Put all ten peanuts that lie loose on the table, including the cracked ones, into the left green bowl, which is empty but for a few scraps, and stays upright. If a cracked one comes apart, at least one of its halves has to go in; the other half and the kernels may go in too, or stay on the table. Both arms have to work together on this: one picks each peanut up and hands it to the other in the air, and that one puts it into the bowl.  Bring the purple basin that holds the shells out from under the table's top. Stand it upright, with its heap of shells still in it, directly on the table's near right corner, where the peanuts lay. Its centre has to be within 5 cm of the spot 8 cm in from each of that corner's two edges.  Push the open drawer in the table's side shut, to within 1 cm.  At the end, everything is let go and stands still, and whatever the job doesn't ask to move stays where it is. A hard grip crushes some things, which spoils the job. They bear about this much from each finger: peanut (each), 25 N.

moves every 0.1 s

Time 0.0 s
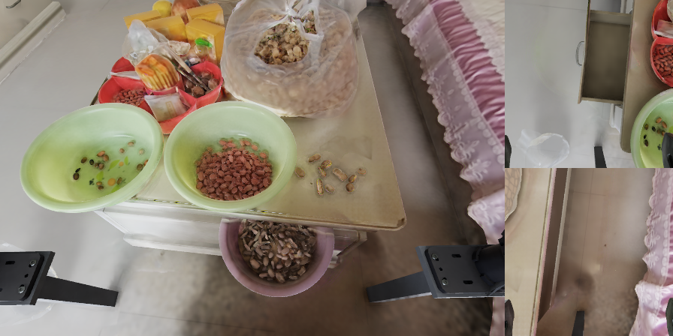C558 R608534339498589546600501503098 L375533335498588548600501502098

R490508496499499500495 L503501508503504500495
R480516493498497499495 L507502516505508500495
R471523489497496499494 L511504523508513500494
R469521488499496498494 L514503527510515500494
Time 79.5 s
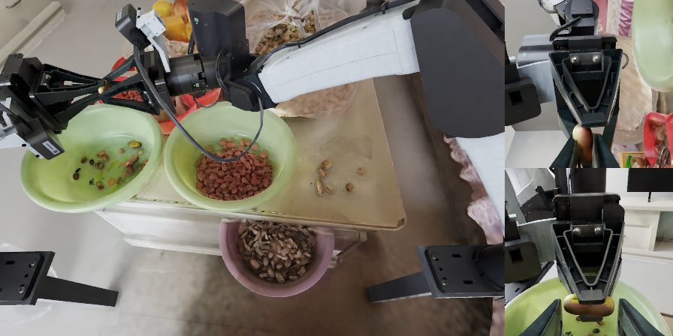C558 R442562326403503475475503597036 L443561326597501525499600499011

R500496500
R500495500
R506495501
R512495503
R525496506 L501506503495498501500
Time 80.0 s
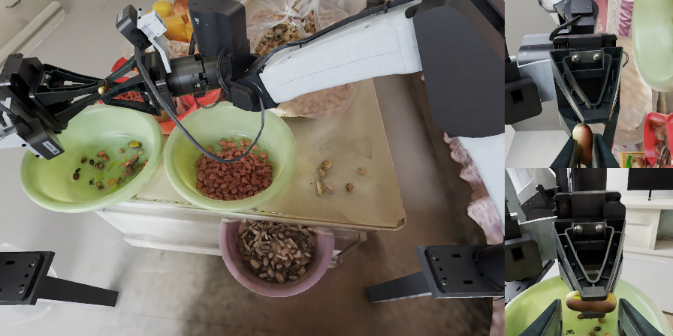C558 R443562325403504475475504597036 L443561326597501525499600499011

R535496508502500500500 L502512507491497503500
R545496509504500493500 L502520511486494505500
R549495509506500487500 L501527514483493507500
R539496504506499487500 L500526511484494507500
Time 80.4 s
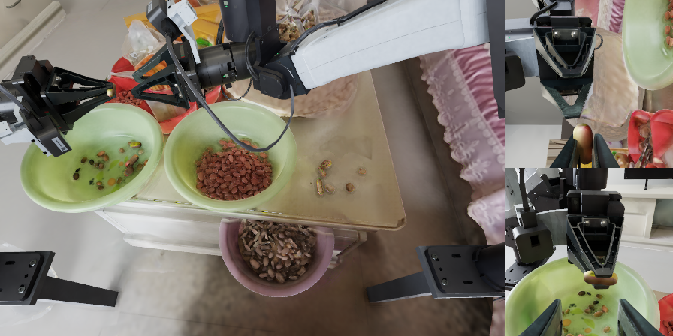C558 R455559328403511477477503597036 L444565328595507529496599489011

R539504499506498484500 L500529510483494508500
R542518495504498479500 L499531508482493509500
R540529494501498478500 L499529505484494509500
R545528495501499477500 L498530503483494510500
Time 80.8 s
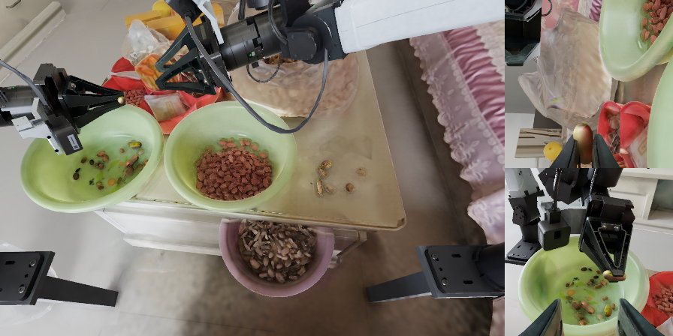C558 R466556327406526477476500597036 L444572331593519533489596474011

R548527494502499477500 L497531502483495510500
R547527493502499478500 L497529501484495510500
R549525492502500478500 L496529498485496510500
R551526491502500477500 L496530495484496511500
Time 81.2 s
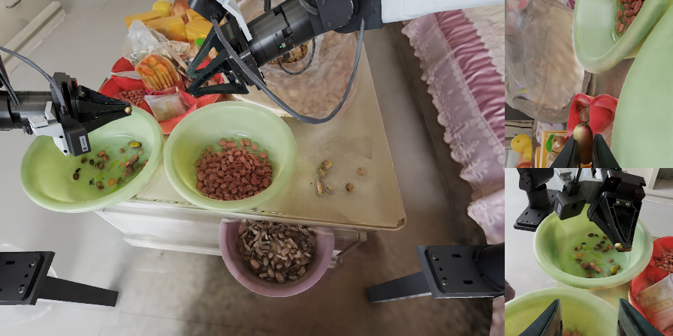C558 R476558326411541478476500597036 L444578331589530533483591462011

R553528491502500477500 L495530494484496511500
R555528490502500477500 L494529492485497512500
R556528489502500477500 L493529491485497512500
R557529487502500477500 L493529490485498512500
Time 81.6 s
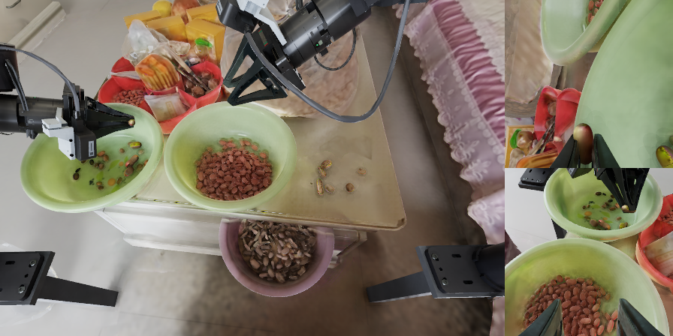C558 R492561323422560481476499597036 L443586330583545531475582449011

R544525489500500482500 L494523491488498509500
R544525489500500482500 L493522489488499509500
R546525489500500482500 L492520487488499510500
R552527487501501480500 L492521486487499511500
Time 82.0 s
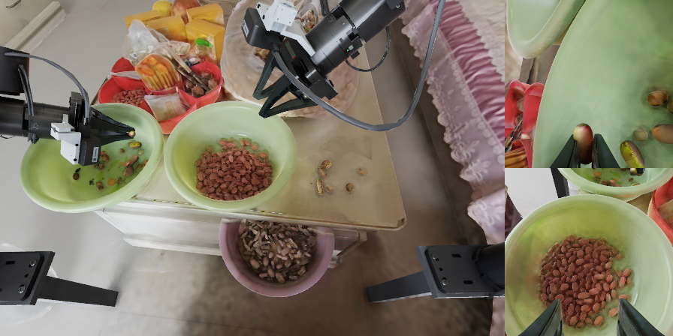C558 R503565320432571484476499597036 L441591328578556528468574440011

R544522489500500484500 L493518487489499509500
R544522488500500484500 L492518485489500509500
R545525488500500483500 L490519483488500510500
R551529485500501481500 L490519482488500511500
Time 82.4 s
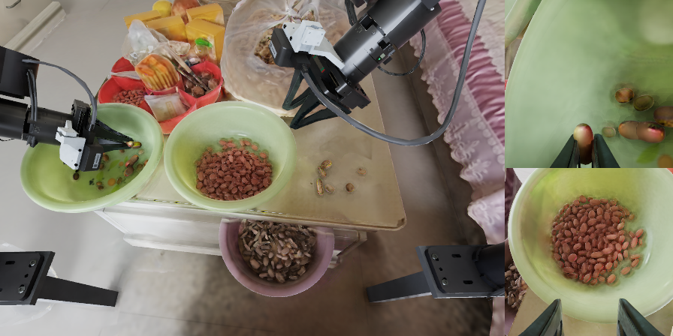C558 R515568317441580487477499597036 L439596325572565523463565434011

R543524488500500484500 L492516484489500510500
R543524488500500484500 L494512487492500507500
R544526488500500483500 L496507492494500504500
R550531485500500481500 L497505494496501502500
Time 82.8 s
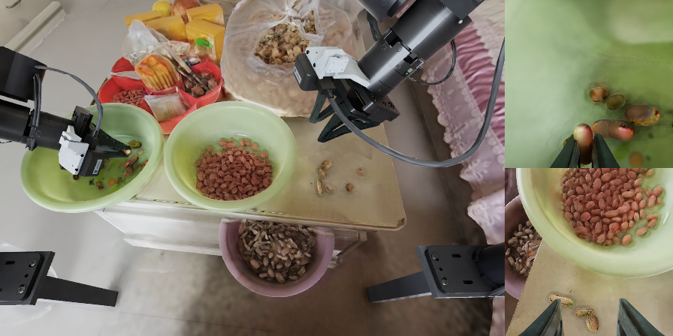C558 R526572314452587490477498597036 L437598322568571519459558430011

R542526487499500484500 L498503495497501501500
R540529487499501484500 L499503496497501500523
R540532487500501484500 L499502497498501500523
R545538485500501482500 L500501498499500499513
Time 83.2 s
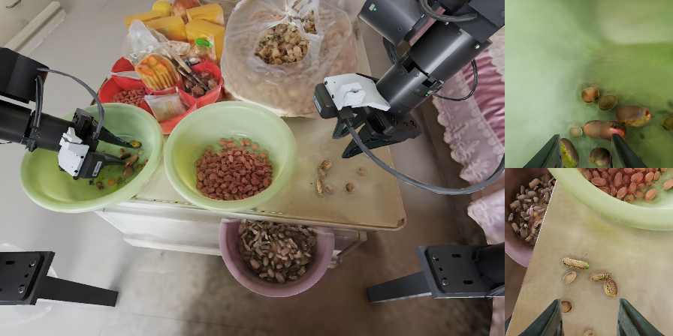C558 R537579310464593493477499597036 L437599321567572518458557429033

R537530488499500485500
R529534491500500487500 L502495502501500496508
R525540492500500488500 L503492505503500494508
R526549490499500487500 L505489507505500492500
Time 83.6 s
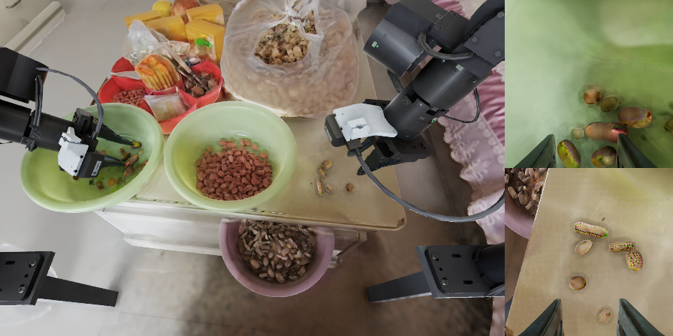C558 R545588308475597495478500598036 L438599322568571518458558430040

R519538493499500490500 L504491507505500493500
R511524497500500494500 L505484510508500489500
R506514498499500496500 L506478513511500484500
R506512496497500496500 L505481510510500486500
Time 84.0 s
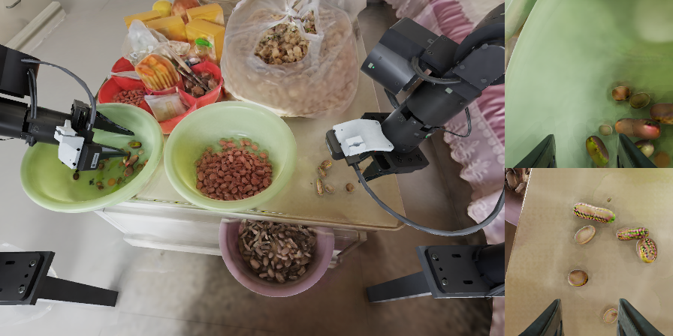C558 R547593308478597498478497598036 L439595326574563523464566434040

R507512493496500496500 L505477509511500486500
R508512492496500495500 L505475508512501486500
R508512492495500495500 L503474508512501486500
R508511492495500495500 L502480505508501489500
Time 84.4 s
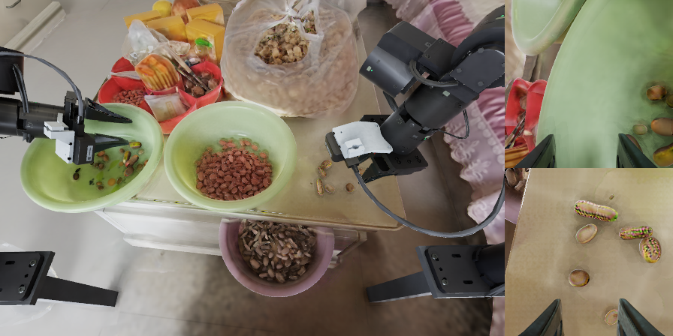C558 R547594308479598497478498598036 L440590329581552528471576442040

R506508494496500497500 L502482503507501490500
R504504496 L502483501507501491500
R502501498 L500484500507501492500
L500485500507501492500
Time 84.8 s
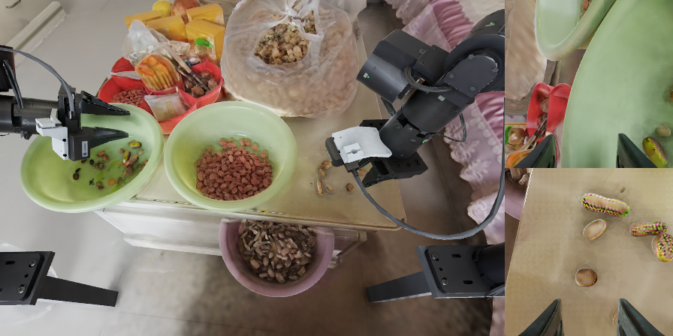C558 R548596307481598495478500598036 L440586330584545530475581447040

L499485500506500492500
L499486500506500492500
L499487499505500493500
L499489499504500495500
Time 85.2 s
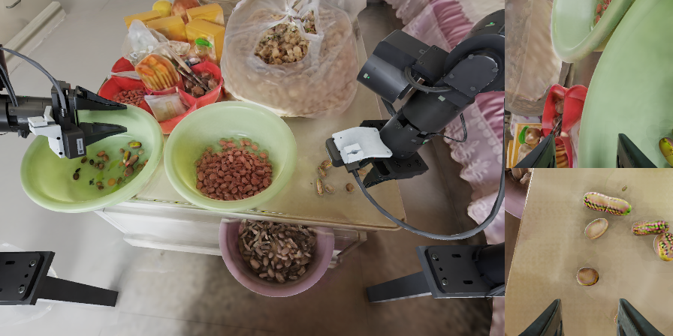C558 R549596307482598495478501598036 L440583330587538532480585452040

L499492499503500496500
L499495498501500497500
L499497498
L499498498
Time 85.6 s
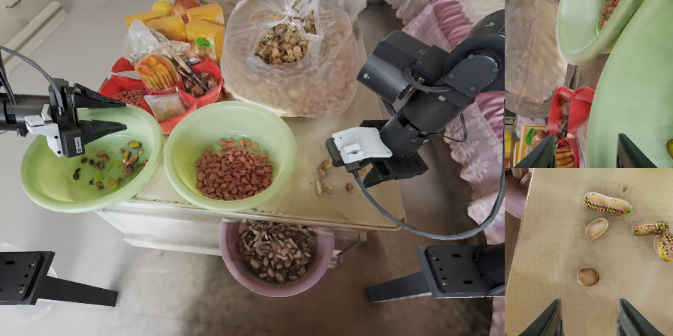C558 R549596307481598495478501598036 L441582331587537532481586454040

L498498498
L498499498
L499499498
hold
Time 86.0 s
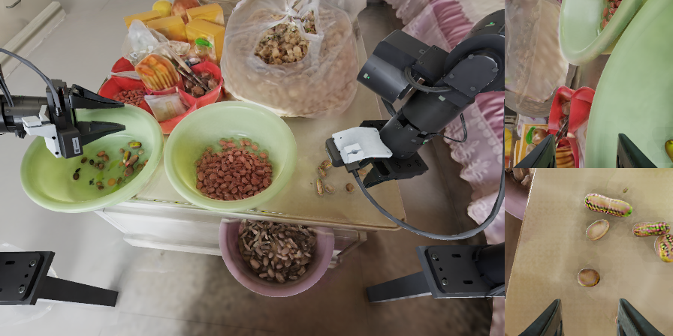C558 R548596307481598494478501598036 L440581330588535532482587453040

hold
hold
hold
hold
R498507500 L499495500503501498500
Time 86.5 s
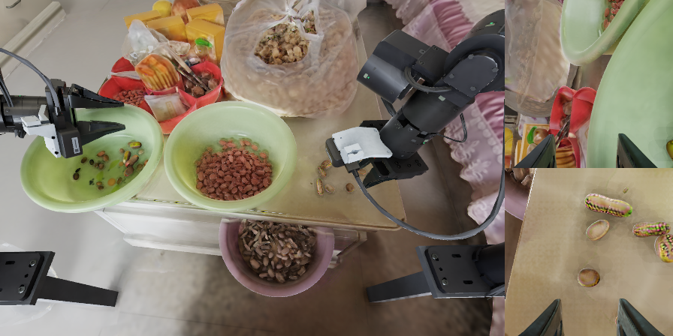C558 R548596307481598494478501597036 L440581330588535532483587453040

R497514500500499500500 L499489501507502496500
R496518500 L498479500512503492500
R496518500 L497472500516504490500
R494513501 L496467497518506489500
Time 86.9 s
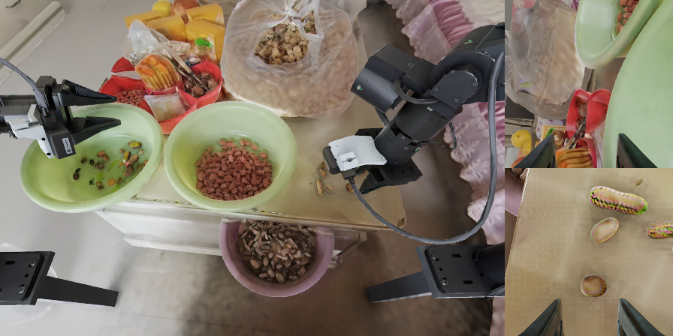C558 R549600306483598492478504597036 L439578330590528533487591460040

R494511502 L496464495520507489500
R494509502 L496465491521508490500
R495508501 L496466488522508491500
R496507500 L495468485522509493500
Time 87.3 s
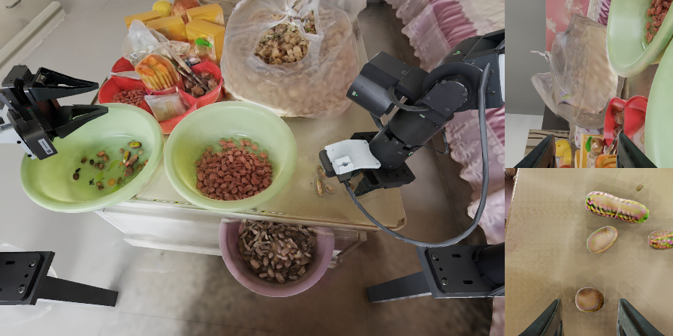C558 R548603306482598493477502597036 L437568327595510531496598481040

R497506500 L494469483523509494500
R498504500 L496477487517506496500
R498503500 L498487492510504497500
R498502500501501500495 L500493498505502499500
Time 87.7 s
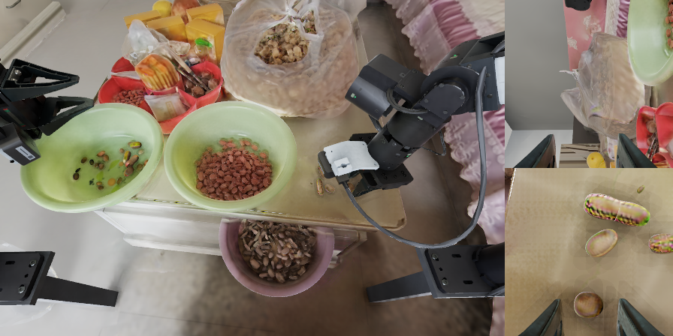C558 R547604307482598494477502597035 L436561323597501525499600498040

R499502499501501500495 L499497501
R499502499500501500494 L499500503
R500502500500501500494 L499501504
R500501501501501500494 L499500504
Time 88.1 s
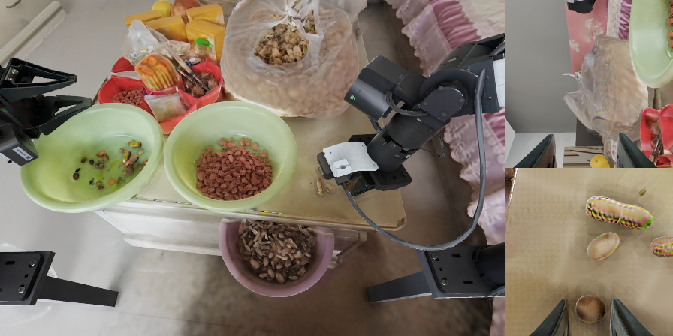C558 R547604306482598494477502597028 L436561323597501524500600499040

R500501501500500500494 L499501504
R500501500500500499494 L499501504
R500500500500500499494 L500501503
R500499501501500500494 L500500503
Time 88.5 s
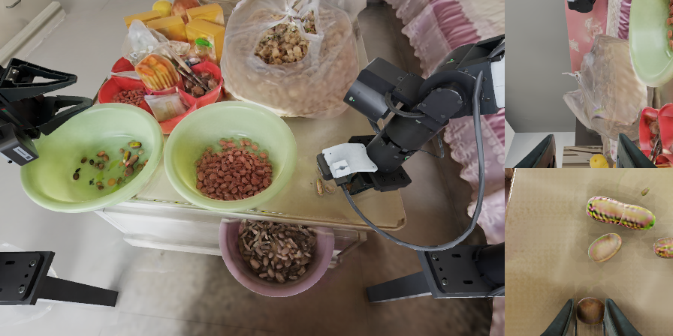C558 R547605306482598494477502597019 L436561323597501524500600498040

R500499501501500500495 L500500502
R500499502 L500499502
L500499502
hold
hold
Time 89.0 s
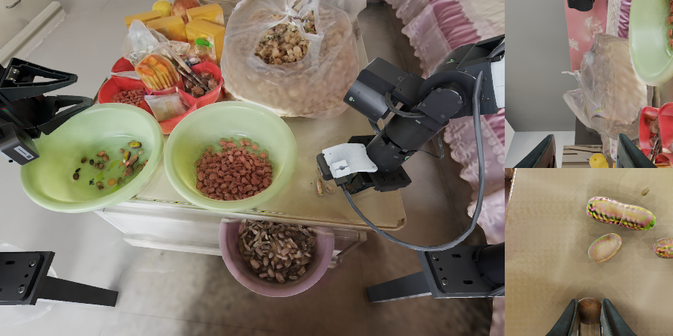C558 R547605306482598494477502597016 L436561323597501524500600498040

R500492501
R501485501
R500477502
R499472503
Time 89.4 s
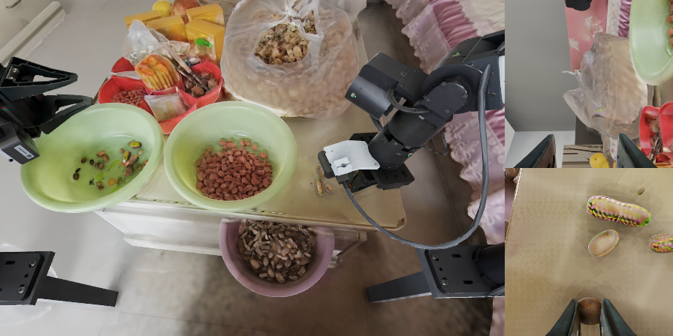C558 R547602306482598494477502597016 L436561323597501525500600498040

R499474502
R502479500
R503483499
R502484499
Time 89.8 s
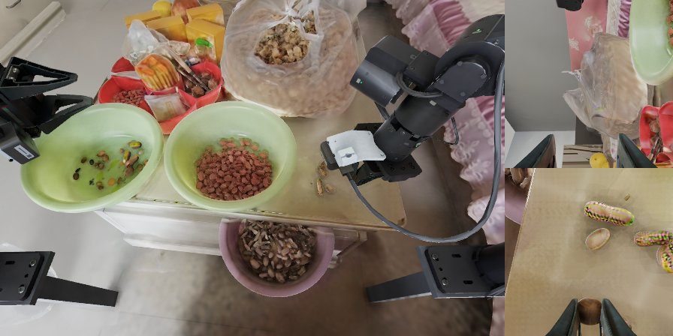C558 R547597306482598494477501597016 L436561323597501525500600499040

R501483501
R501483501
R501483502
R500486501
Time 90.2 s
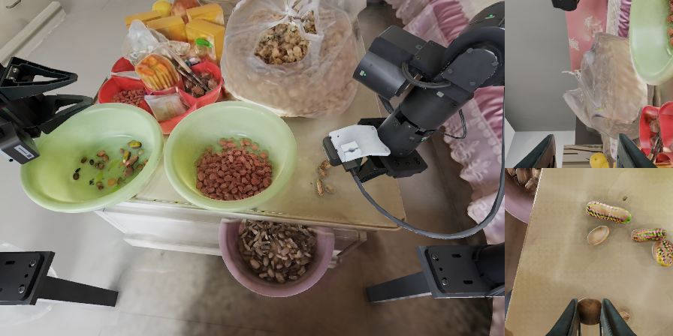C558 R547594306482598494477502597016 L436561323597501525500600499040

R500490501
R500492501
R500493502
R499493502
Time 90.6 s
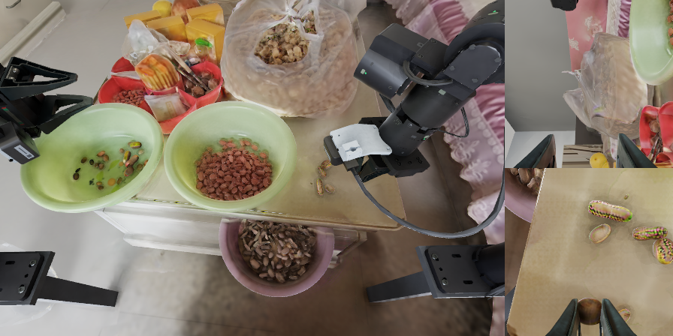C558 R547593306483598493477502597016 L436561323597501525500600499040

R499493502
R498493502
R499495502
R500498501
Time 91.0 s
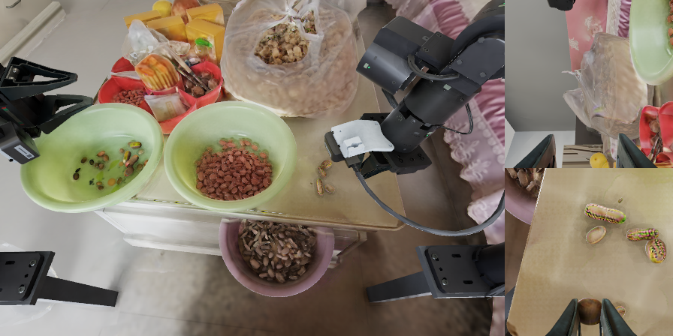C558 R547592306481598495477501597016 L436561323597501525500600499040

hold
hold
hold
R497486502499500502500
R494472503499500504500
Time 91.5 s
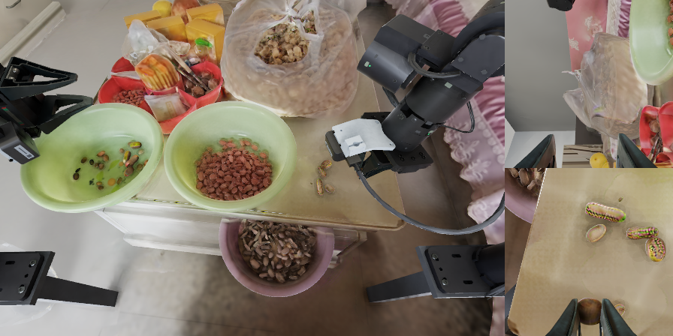C558 R547590307481598495477501597016 L436561323597501525500600499040

R483464506498500508500
R475463505496499512500
R471468502493499513500
R477480499492499510500
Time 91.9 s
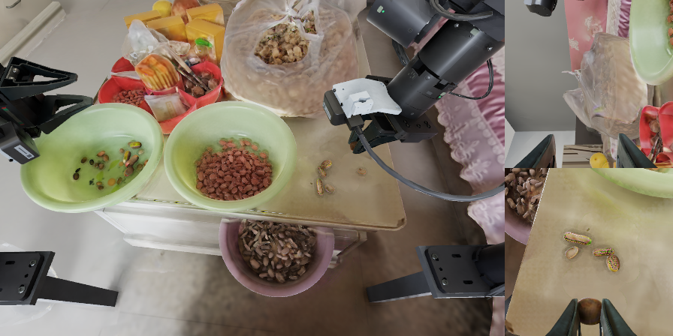C558 R540577311470595497477496597016 L436561323597501525500600499040

R472487500492499510500
R467490501491499511500
R459487505491499513500
R463489505493500512500
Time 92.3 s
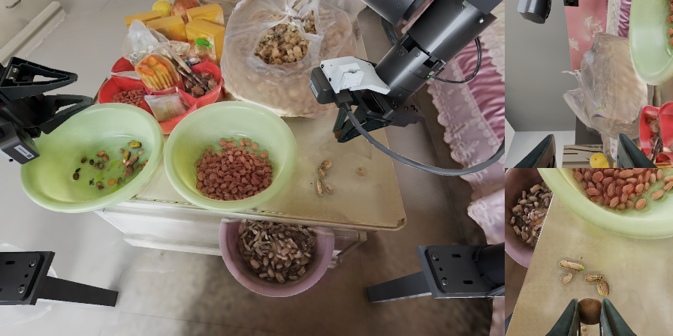C558 R533573313463592492476499597016 L436561323597501525500600499040

R460489506493500513500
R457491506493500514500
R450489508493500516500
R457492505494499514500
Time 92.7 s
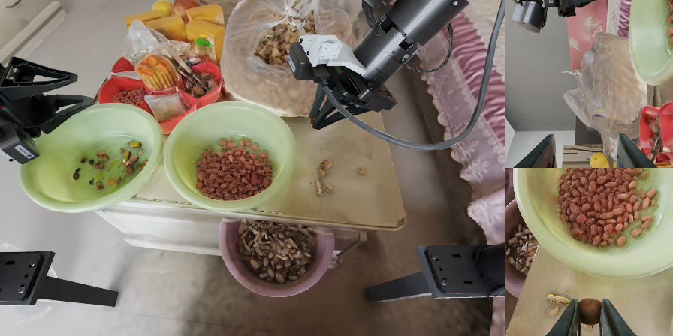C558 R522569316451586489477500597016 L436561323597501525500600499040

R455492505494499515500
R452492506493499516500
R445491508493499518500
R454493506494499515500
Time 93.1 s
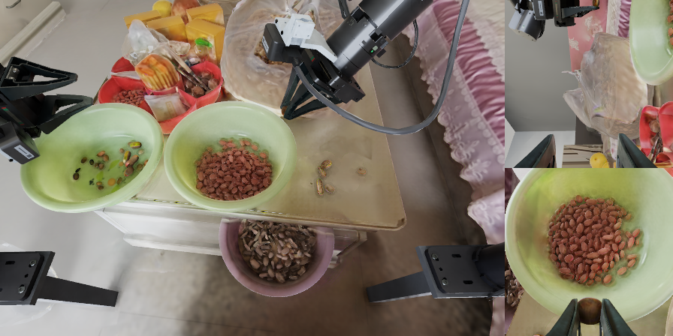C558 R512567319442580486477500597016 L436561323597501525500600499040

R453492505494499516500
R451491506494499518500
R444491508493498520500
R453494505494498516500
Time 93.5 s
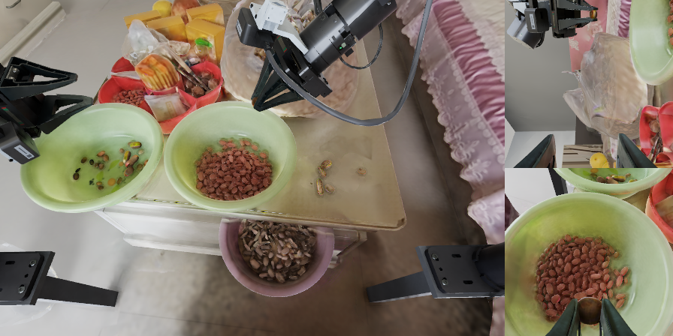C558 R499565322431570483477501597016 L436561323597501525500600499040

R452493505494498517500
R450491505494498519500
R444490506494498522500
R441492506494498523500
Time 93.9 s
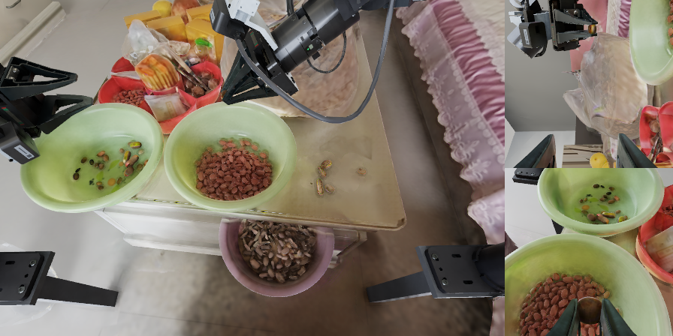C558 R487564325421558481478502597016 L436561323597501525500600499040

R440491505493498524500
R443488505494498523500
R443486504494498525500
R443485503495497526500
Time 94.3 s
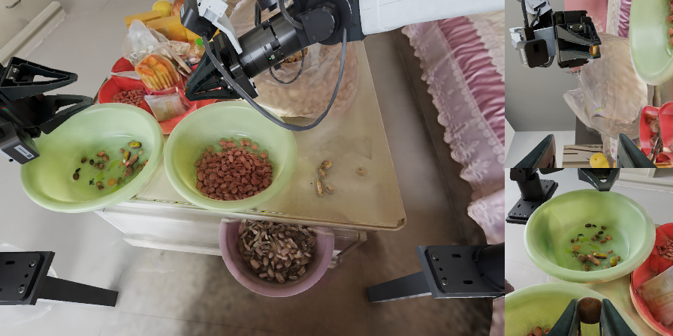C558 R472564327412542479478503598016 L436561323597501525500600499040

R450487501496497524500
R450488499495497525500
R450487498495497526500
R457486497496497524500
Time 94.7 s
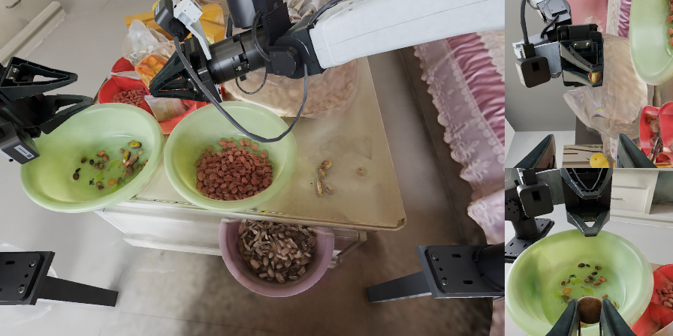C558 R458564329405523477477504597016 L436561323597501525500600499040

R460488493497497521500
R465487491498498518500
R467487490498498516500
R475492492499499512500
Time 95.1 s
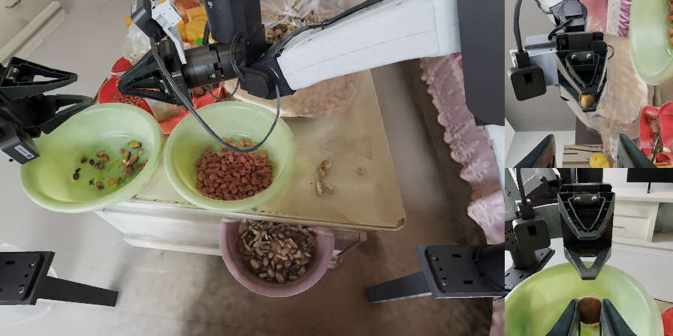C558 R448560327404508475475502597016 L436561323597501525500600499040

R480499494499500508500 L504500501
R482503497499500505500 L508500502
R485504498499501504500 L508500503
R489507497 L509500503
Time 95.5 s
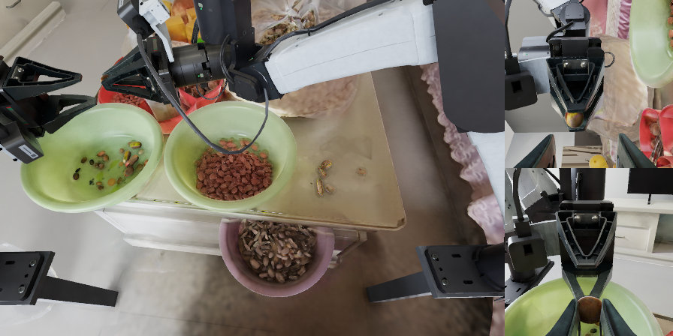C558 R444558326403504474474501597016 L438561324597501524499600498040

R492509496 L508500504
R493509497 L509499504
R494510498 L509499505
R494510497 L509499504
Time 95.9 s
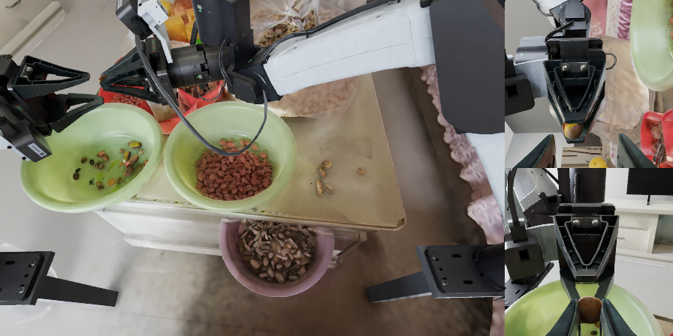C558 R444558326403503475475502597016 L440561324597501524499600498040

R495509497 L509499504
R496504498 L506499503
L503499503
R500496501 L501499503
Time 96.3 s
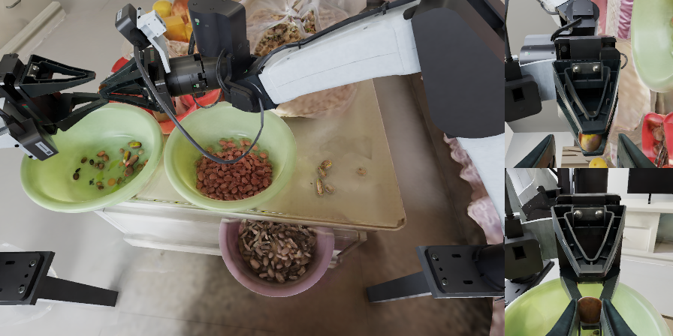C558 R442561325403502475475502597016 L442561325597501524499600498040

R500497501 L501500502
L501499501
L501499501
hold
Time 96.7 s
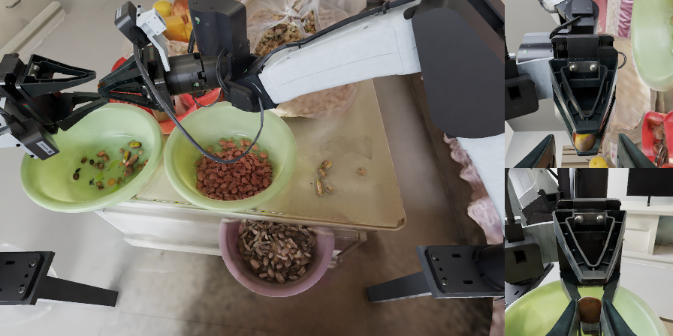C558 R442561325403502475475502597016 L442561325597501525499600498040

hold
hold
hold
hold
L501500499500500500495
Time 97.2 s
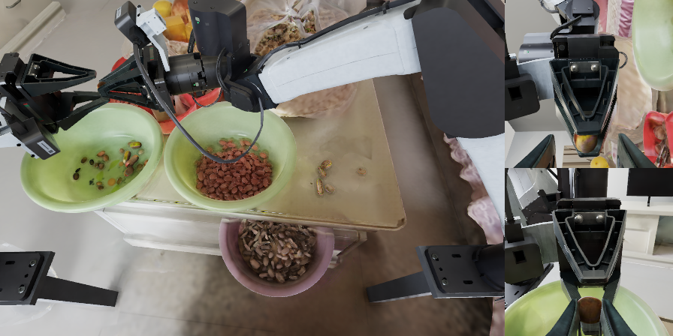C558 R442560325403502475475502597016 L442561325597501525499600499040

L502499499500500500495
L502499499500500500494
hold
L500499500500499500494
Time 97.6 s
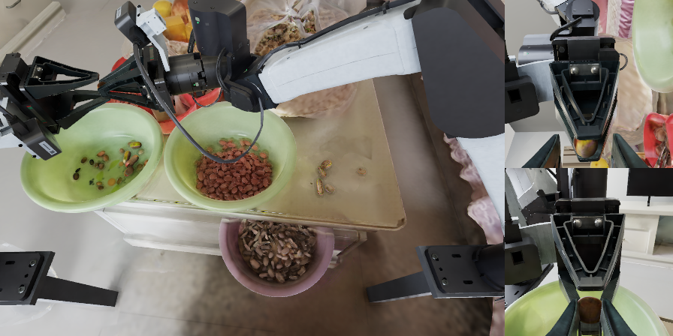C558 R442561325403502475475502597016 L443561325597501525499600499033

L500499500500499500494
L500499499500500500494
L499499499500500500494
L499500499499500500494
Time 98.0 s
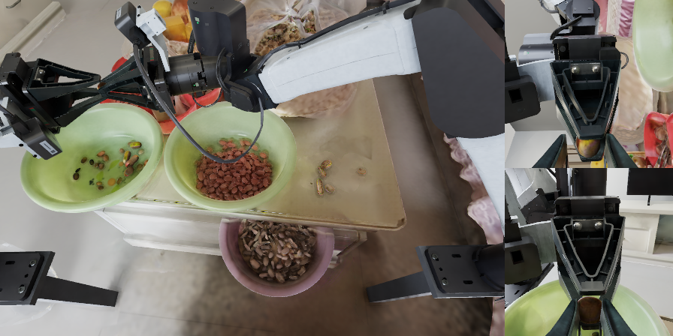C558 R442561325403502475475502597016 L443561325597501525499600499025

L499500499499500500494
L499501499499500500494
L500500499500500500494
L500500499500500499494
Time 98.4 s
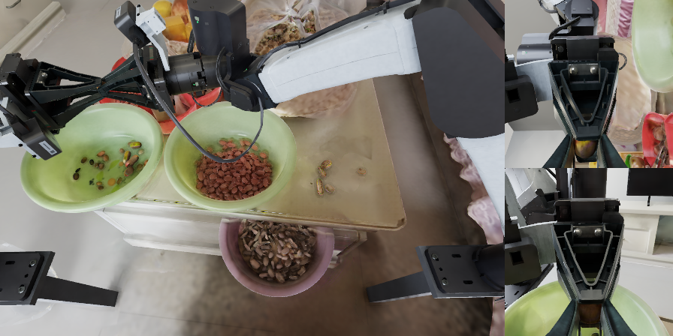C558 R442560325403502475475502597016 L443561325597502525499600498017

L500499499501500499494
L500499500501500499494
L500499499501500500495
L500500499501500500495
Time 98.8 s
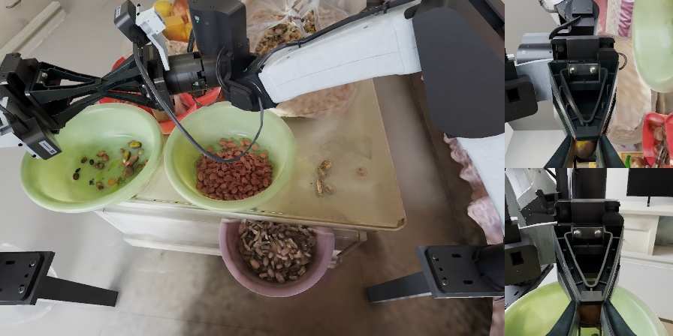C558 R442560325403501475475502597016 L443561325597501526499600498016

L500500499501500500507
hold
hold
hold
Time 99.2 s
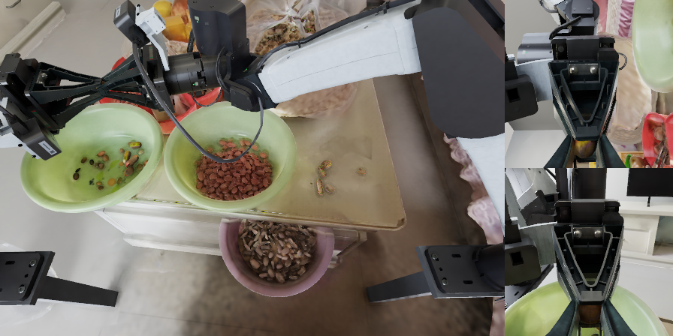C558 R442560325403501475475502597016 L443561325597501526499600498016

hold
hold
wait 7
L500500500500500500514
L500500500500500500506
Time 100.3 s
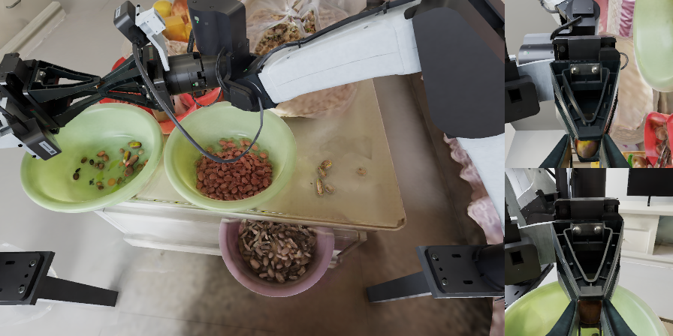C558 R442561325403502475475502597016 L443560325597501526500600500023

hold
L500502500
hold
hold
hold
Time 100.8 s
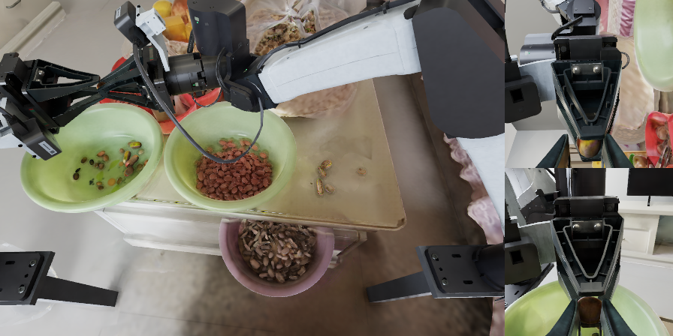C558 R442561325403502475475502597016 L443560325597501526500600500023

L499501500
L498501500
hold
L498501501
